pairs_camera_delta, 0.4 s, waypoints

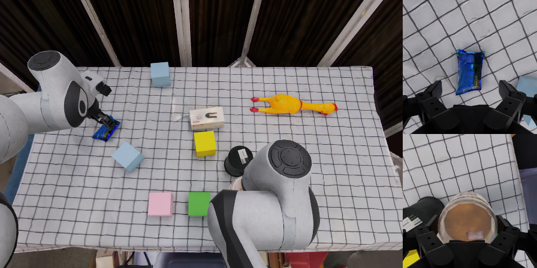R 131 164 675, -3 39 92, -30 88 -38, 80. L -355 -44 825, -1 37 93, 87 47 -17, 85. Camera 838, 1 -37 -93

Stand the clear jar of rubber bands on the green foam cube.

R: position x=-91 y=+9 z=-25 rotation rx=+0.9 ry=+0.3 rz=-1.4 grip=-40 | L: rotation rx=+0.0 ry=+0.0 rz=+0.0 grip=-1
